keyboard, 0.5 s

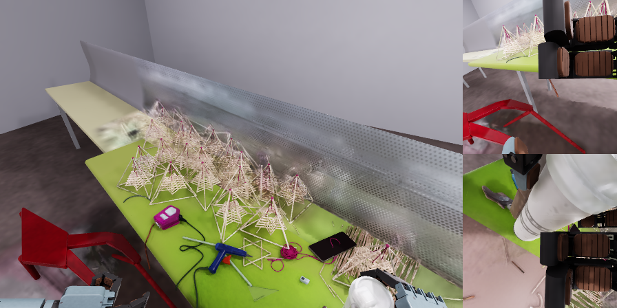R 316 558 216, -45 88 15, -51 -11 -85, 72, tips -67 -59 116, -92 -148 119, -65 -152 116, -14 -82 62, 5 -92 52. L -360 713 312, -31 47 83, 95 7 32, 147, tips -81 47 121, -118 210 87, -92 222 82, -12 82 61, 8 92 52. Base. Camera 740, 1 55 83, 100 -1 0

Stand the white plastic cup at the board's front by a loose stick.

R> d11 f4 s141 q8 x12
